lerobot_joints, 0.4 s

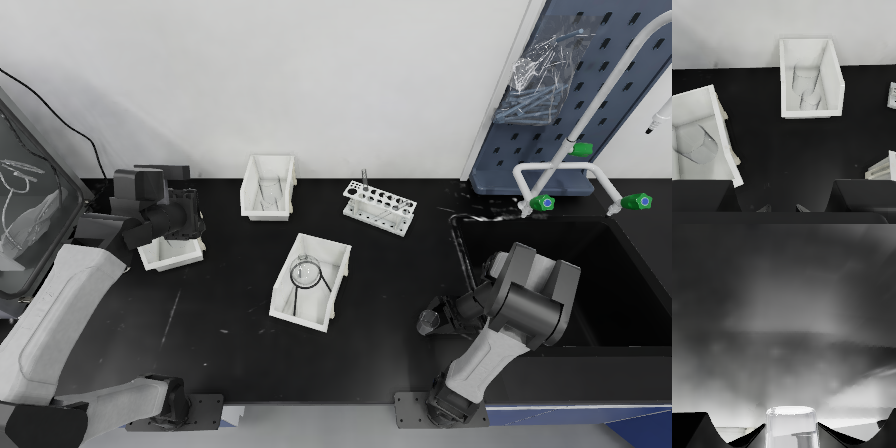R joints -32 105 51 -61 -25 41, 187 -293 24, -11 56 -82, -98 -20 -1, 40. L joints -9 70 75 -45 -3 -4, 325 247 254, 77 -7 -64, -7 -100 2, 22. Camera -112 -64 812, 62 0 -78, -1 -100 0
{"right_j1.pos": -31.7, "right_j2.pos": 104.9, "right_j3.pos": 50.8, "right_j4.pos": -60.7, "right_j5.pos": -24.8, "right_j6.pos": 41.4, "right_grip.pos": 54, "left_j1.pos": -9.0, "left_j2.pos": 69.8, "left_j3.pos": 75.0, "left_j4.pos": -44.6, "left_j5.pos": -2.7, "left_j6.pos": -4.1, "left_grip.pos": 29}

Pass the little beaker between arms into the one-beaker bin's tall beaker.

{"right_j1.pos": -32.6, "right_j2.pos": 100.6, "right_j3.pos": 55.9, "right_j4.pos": -70.0, "right_j5.pos": -24.0, "right_j6.pos": 40.1, "right_grip.pos": 0, "left_j1.pos": -25.7, "left_j2.pos": 68.4, "left_j3.pos": 72.9, "left_j4.pos": -52.5, "left_j5.pos": -14.5, "left_j6.pos": -20.4, "left_grip.pos": 29}
